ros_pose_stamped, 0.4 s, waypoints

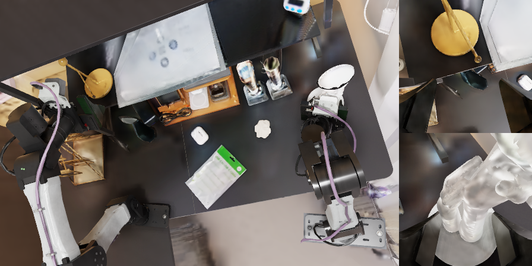R 365 -270 47, 97 -18 -18, -18 -98 2, 69. L 276 357 316, 83 1 -55, 0 -100 -2, 87. Camera 20 -239 1083, 22 32 -92, 7 -95 -31
right_pose: {position: {x: 0.3653, y: -0.2703, z: 0.0469}, orientation: {x: 0.764, y: -0.065, z: 0.639, w: 0.066}}
right_gripper: {position: 0.0694}
left_pose: {position: {x: 0.2758, y: 0.3569, z: 0.3160}, orientation: {x: -0.880, y: 0.003, z: -0.474, w: 0.009}}
left_gripper: {position: 0.0870}

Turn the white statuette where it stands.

right_pose: {position: {x: 0.3661, y: -0.2622, z: 0.0582}, orientation: {x: 0.755, y: -0.036, z: 0.654, w: 0.038}}
right_gripper: {position: 0.0616}
left_pose: {position: {x: 0.2759, y: 0.3569, z: 0.3161}, orientation: {x: -0.880, y: 0.003, z: -0.474, w: 0.009}}
